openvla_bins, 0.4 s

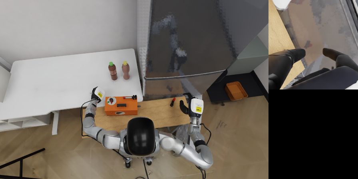R 332 59 981, -40 -43 81, 32 -89 -32, 38, tips -19 97 189, -20 148 198, -18 101 111, -37 101 107, -57 105 101. L -323 52 1223, -39 10 92, 52 -80 31, 36, tips 10 96 192, 12 148 197, 12 102 112, 31 108 109, 50 113 101. Camera 1120, -1 -46 -89

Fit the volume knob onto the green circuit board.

128 128 128 128 128 128 108 128 128 128 128 128 128 128 128 128 128 128 128 128 128 128 128 129 130 128 127 126 76 128 128 128 128 127 128 128 128 128 128 128 128 128 128 128
